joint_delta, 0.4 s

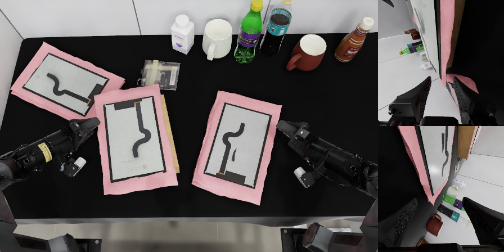R joints -35 86 -19 -90 -59 -75, 275 -267 83, 66 58 -47, 18 49 85, 100. L joints 26 92 -30 90 -60 72, 317 254 87, 61 -65 -46, -9 51 -85, 49. Camera -11 -3 857, 39 0 -92, -4 -100 -1

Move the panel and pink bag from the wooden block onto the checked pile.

R500500500500500500501 L479515512463501529501
